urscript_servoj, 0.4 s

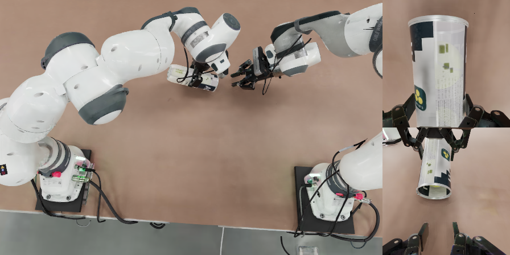R joints 10 26 20 -132 91 143 -150, 411 -142 45, -4 77 -63, 100 5 0, 39. L joints -73 43 22 -87 -7 109 40, 388 51 80, -7 35 -93, -100 -4 6, 75. Camera -160 24 1071, 31 1 -95, 7 -100 1
servoj([0.1733, 0.4596, 0.3494, -2.3000, 1.5949, 2.4895, -2.6097]) # right
rq_move(138) # right
servoj([-1.2661, 0.7566, 0.3783, -1.5144, -0.1158, 1.9058, 0.6957]) # left
rq_move(32) # left

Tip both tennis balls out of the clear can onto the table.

servoj([0.1744, 0.4525, 0.3506, -2.3038, 1.5958, 2.4976, -2.6079]) # right
rq_move(135) # right
servoj([-1.2697, 0.8512, 0.3889, -1.3400, -0.0705, 1.7951, 0.6390]) # left
rq_move(153) # left
